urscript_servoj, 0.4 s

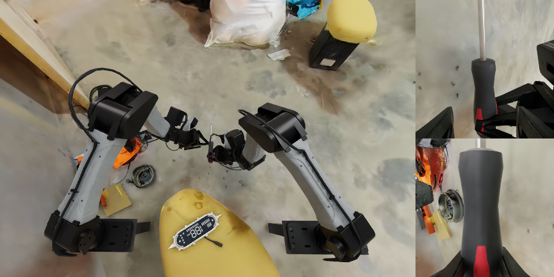R joints 33 166 64 49 -30 49, 301 -8 190, 16 71 -69, -2 -70 -72, 25. L joints -23 159 75 17 42 -32, 348 35 226, 0 -73 -68, 0 -68 73, 50. Camera 50 2 997, 39 1 -92, 1 -100 0
servoj([0.5847, 2.8898, 1.1171, 0.8515, -0.5244, 0.8560]) # right
rq_move(191) # right
servoj([-0.4092, 2.7756, 1.3083, 0.2941, 0.7349, -0.5605]) # left
rq_move(126) # left

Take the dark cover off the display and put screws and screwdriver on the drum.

servoj([0.5847, 2.8898, 1.1171, 0.8518, -0.5275, 0.8560]) # right
rq_move(218) # right
servoj([-0.4668, 2.8555, 1.3717, 0.3492, 0.7092, -0.6375]) # left
rq_move(124) # left
